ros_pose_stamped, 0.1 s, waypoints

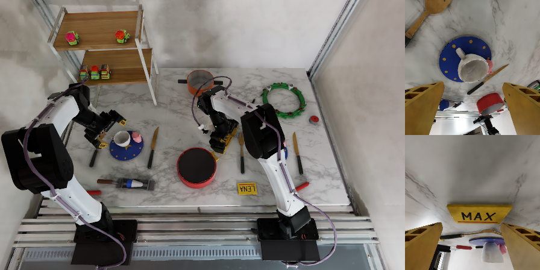R 340 -127 18, -21 -33 -92, 87 -49 -2, 89. L 337 320 94, 13 -30 -94, 71 -63 30, 88. Camera -109 -6 850, 50 -1 -86, -1 -100 1
right_pose: {position: {x: 0.3397, y: -0.1273, z: 0.0176}, orientation: {x: 0.844, y: 0.497, z: -0.178, w: 0.091}}
right_gripper: {position: 0.0891}
left_pose: {position: {x: 0.3372, y: 0.3198, z: 0.0943}, orientation: {x: 0.904, y: 0.393, z: 0.000, w: 0.168}}
left_gripper: {position: 0.0881}

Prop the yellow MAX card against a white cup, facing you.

right_pose: {position: {x: 0.3497, y: -0.1198, z: 0.0125}, orientation: {x: 0.851, y: 0.496, z: -0.151, w: 0.087}}
right_gripper: {position: 0.0901}
left_pose: {position: {x: 0.3374, y: 0.3197, z: 0.0937}, orientation: {x: 0.903, y: 0.396, z: -0.002, w: 0.169}}
left_gripper: {position: 0.0893}
